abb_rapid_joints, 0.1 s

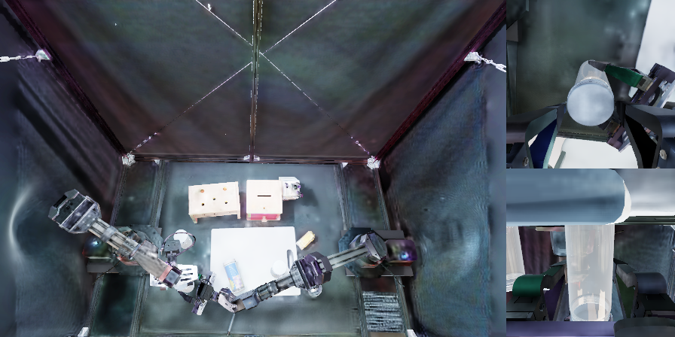R joints 21 61 -34 71 -43 -58, -132 258 63, 33 93 -16, -94 33 1, 47. L joints -30 -18 35 0 72 -129, -132 251 148, -1 0 -100, 15 -99 0, 51. Camera -229 18 1237, 45 -2 -89, 1 -100 2
T_ROB_R: MoveAbsJ [21.0,61.1,-34.4,71.3,-43.2,-58.2], vmax, fine, tool0;
T_ROB_R: g_MoveTo 47.2;
T_ROB_L: MoveAbsJ [-30.3,-17.8,34.8,-0.4,71.9,-129.4], vmax, fine, tool0;
T_ROB_L: g_MoveTo 51.0;

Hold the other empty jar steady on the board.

T_ROB_R: MoveAbsJ [21.0,61.1,-34.2,72.0,-42.8,-58.8], vmax, fine, tool0;
T_ROB_R: g_MoveTo 43.2;
T_ROB_L: MoveAbsJ [-29.8,-16.9,37.0,-0.4,69.8,-129.0], vmax, fine, tool0;
T_ROB_L: g_MoveTo 10.9;
